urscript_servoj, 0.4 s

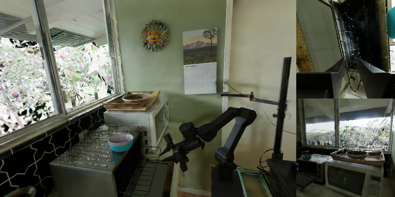R joints 37 61 33 0 17 -64, 302 165 177, 85 27 -45, 50 -14 86, 24. Camera 103 763 624, 38 -90 -22, -93 -37 -7
servoj([0.6537, 1.0619, 0.5759, -0.0085, 0.3021, -1.1191])
rq_move(183)

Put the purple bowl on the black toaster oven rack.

servoj([0.6149, 1.0312, 0.7054, -0.2200, 0.2063, -0.8879])
rq_move(181)
